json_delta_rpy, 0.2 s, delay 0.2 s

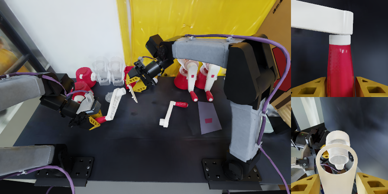R 277 70 165, -40 80 -44, -2 -49 -87, 36. L 151 196 94, -8 -71 -70, -100 3 8, 26. Camera -82 9 553, 61 1 -79, 1 -100 0

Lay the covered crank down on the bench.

{"right": {"position": {"x": -0.2, "y": -0.2, "z": -0.4}, "grip": 0.31}, "left": {"position": {"x": -0.1, "y": -0.4, "z": 0.2}, "grip": 0.00}}
